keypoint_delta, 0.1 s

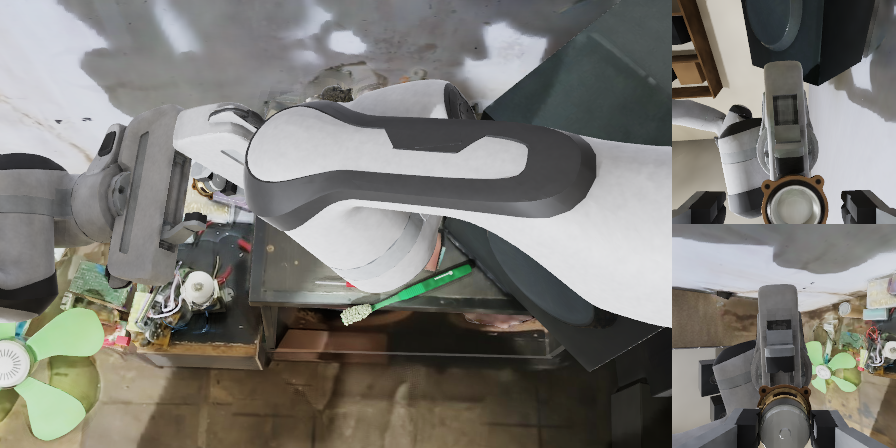R -122 710 328, -80 59 9, 58 81 -7, 27. L -143 722 325, 82 -56 -10, 8 -5 100, 64. Camera 959, 0 93 36, 100 0 0

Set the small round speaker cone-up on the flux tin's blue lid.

R501500505504504499491488500 L501501505497496504497497495
